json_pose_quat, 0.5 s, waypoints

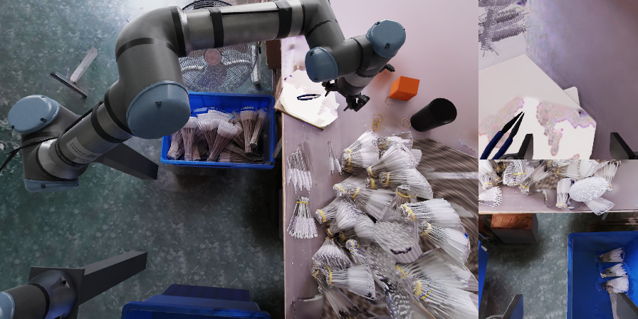R 371 -301 1079, 45 1 -89, 2 -100 0, 87. L 861 392 739, 5 2 -100, 76 -65 2, 74. Camera 555 6 1493, -1 23 -97, 100 4 0
{"right": {"position": [0.371, -0.301, 1.079], "rotation": [0.004, -0.972, -0.009, -0.233], "gripper": 0.087}, "left": {"position": [0.861, 0.392, 0.739], "rotation": [0.002, -0.909, -0.415, -0.027], "gripper": 0.074}}

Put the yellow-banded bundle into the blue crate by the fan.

{"right": {"gripper": 0.088}, "left": {"position": [0.810, 0.143, 0.745], "rotation": [-0.005, -0.787, -0.616, -0.012]}}
